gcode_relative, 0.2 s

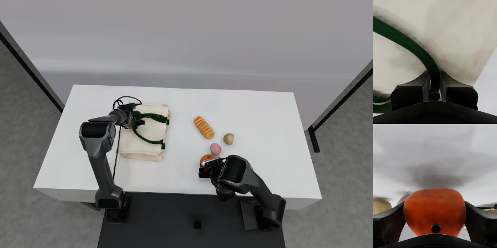R 237 -77 42, 77 24 -60, -30 95 0, 78. L 419 328 69, 35 4 -93, -9 100 1, 15. Camera -178 20 1087, 52 2 -85, 6 -100 1

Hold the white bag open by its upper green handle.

T1 G91 G1 X7.2 Y10.9 Z13.6 A0.7 B0.3 C2.4 S73.3
T2 G91 G1 X-1.5 Y-8.5 Z35.8 A-0.2 B-1.0 C-1.3 S0.4
